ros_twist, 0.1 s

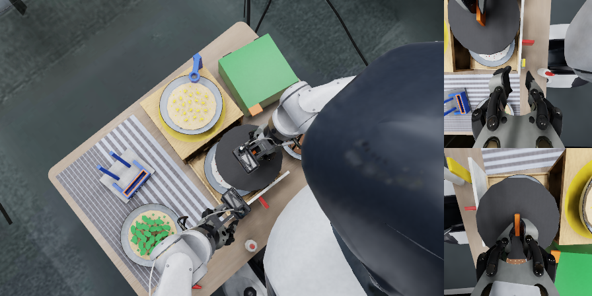R 268 -46 125, 6 53 -85, 100 -9 1, 10. L 178 109 163, 2 -58 -81, -100 -1 -1, 27. Camera 176 135 1134, 15 -13 -98, -65 -76 0

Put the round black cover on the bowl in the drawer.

right_twist: {linear: {x: 0.030, y: 0.137, z: -0.032}, angular: {x: 0.00, y: 0.00, z: 0.00}}
right_gripper: {position: 0.000}
left_twist: {linear: {x: -0.043, y: -0.030, z: -0.008}, angular: {x: 0.01, y: 0.01, z: -0.24}}
left_gripper: {position: 0.026}
